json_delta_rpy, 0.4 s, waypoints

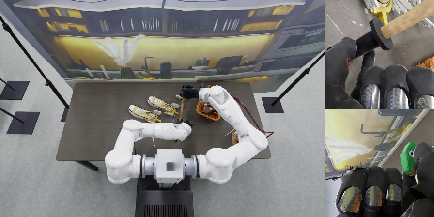R 512 -127 349, 61 1 -79, -8 -99 -7, 8, tips 14 -148 196, 10 -158 188, 2 -128 109, 15 -127 98, 24 -125 89. L 372 -110 95, 38 62 -69, 47 -77 -43, 17, tips -9 146 188, -4 165 183, -18 123 105, -6 123 92, 0 126 80. Camera -151 42 1347, 47 -2 -88, 0 -100 2

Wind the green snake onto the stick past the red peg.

{"right": {"position": {"x": -6.8, "y": 1.2, "z": -9.7}, "rotation": {"roll": 0.2, "pitch": 0.1, "yaw": -0.1}, "grip": 0.00, "thumb": {"thumb_x": -0.3, "thumb_y": 0.1, "thumb_z": 0.1}, "index": {"index_x": -0.1, "index_y": -0.1, "index_z": 0.1}, "little": {"little_x": -0.1, "little_y": 0.0, "little_z": -0.1}}, "left": {"position": {"x": -0.2, "y": 0.0, "z": -0.2}, "rotation": {"roll": -0.1, "pitch": 0.0, "yaw": 0.0}, "grip": 0.00, "thumb": {"thumb_x": -0.1, "thumb_y": 0.3, "thumb_z": -0.1}, "index": {"index_x": -0.1, "index_y": 0.1, "index_z": 0.1}, "ring": {"ring_x": -0.1, "ring_y": 0.0, "ring_z": -0.1}, "little": {"little_x": -0.1, "little_y": 0.1, "little_z": -0.1}}}
